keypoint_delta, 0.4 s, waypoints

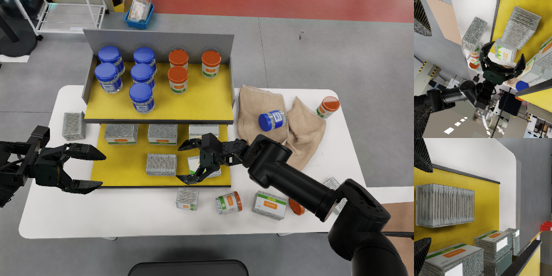R -66 817 300, -87 50 1, 2 0 100, 92. L -210 629 203, 95 31 2, 28 -87 42, 95. Camera 866, 5 89 44, 100 -6 0

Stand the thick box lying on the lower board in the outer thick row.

R489506500499500497500500506 L500500500500500500500500500
